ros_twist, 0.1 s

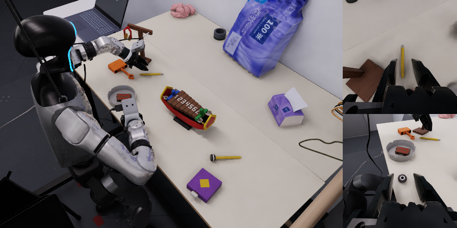R 198 40 45, 17 87 -47, 98 -19 0, 44. L 375 265 52, 68 -34 -65, -44 -90 1, 32. Camera -8 -657 851, 32 58 -75, 88 -48 0

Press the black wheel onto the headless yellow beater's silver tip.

right_twist: {linear: {x: 0.004, y: 0.023, z: -0.075}, angular: {x: 0.00, y: 0.00, z: 0.00}}
right_gripper: {position: 0.044}
left_twist: {linear: {x: 0.000, y: 0.000, z: 0.000}, angular: {x: 0.00, y: 0.00, z: 0.00}}
left_gripper: {position: 0.031}
